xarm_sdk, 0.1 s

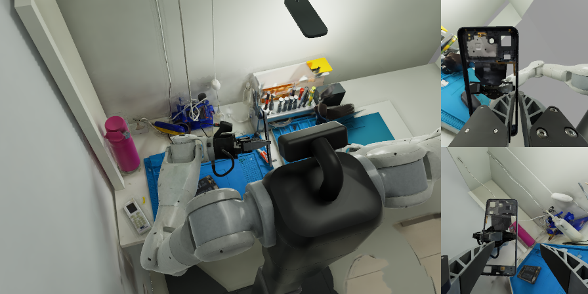R 315 -113 189, 45 87 18, 67 -20 -71, 73. L 292 -34 250, -22 -97 10, -66 22 72, 4. Camera -252 271 1168, 52 -15 -84, -28 -96 0
right.set_servo_cartesian([315.5, -113.5, 188.5, -75.6, -42.5, -37.4])
right.set_gripper_position(784)
left.set_servo_cartesian([292.5, -33.7, 249.8, 82.1, -43.7, -7.2])
left.set_gripper_position(41)

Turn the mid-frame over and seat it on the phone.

right.set_gripper_position(746)
left.set_servo_cartesian([292.5, -33.6, 249.6, 82.2, -43.7, -7.4])
left.set_gripper_position(0)
